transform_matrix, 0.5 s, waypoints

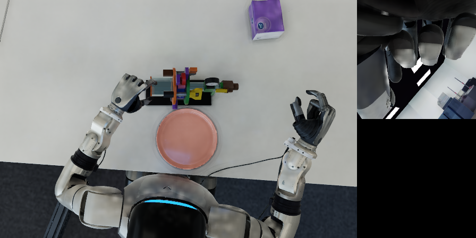R 301 -279 268, 81 56 -18, -56 64 -53, 19, tips -11 -82 123, -12 -113 123, -1 -82 78, 13 -84 74, 29 -88 66. L 294 86 134, 23 -77 -60, 84 -16 52, 36, tips 19 65 135, 18 114 133, 20 80 83, 32 82 74, 44 86 63. Camera 132 -11 899, 12 2 -99, 13 -99 0
right matrix: 0.180 -0.564 0.806 0.301 -0.527 0.636 0.563 -0.279 -0.830 -0.526 -0.183 0.268; gripper: 0.019; thumb: -0.011 -0.082 0.123; index: -0.012 -0.113 0.123; middle: -0.001 -0.082 0.078; ring: 0.013 -0.084 0.074; little: 0.029 -0.088 0.066
left matrix: 0.496 0.837 0.232 0.294 0.623 -0.157 -0.766 0.086 -0.605 0.525 -0.599 0.134; gripper: 0.036; thumb: 0.019 0.065 0.135; index: 0.018 0.114 0.133; middle: 0.020 0.080 0.083; ring: 0.032 0.082 0.074; little: 0.044 0.086 0.063

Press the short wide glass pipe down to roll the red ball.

right matrix: 0.180 -0.567 0.804 0.301 -0.526 0.635 0.565 -0.278 -0.831 -0.525 -0.184 0.268; gripper: 0.023; ring: 0.013 -0.084 0.073
left matrix: 0.496 0.837 0.231 0.292 0.623 -0.158 -0.766 0.093 -0.605 0.524 -0.600 0.117; gripper: 0.040; index: 0.018 0.113 0.133; middle: 0.020 0.080 0.082
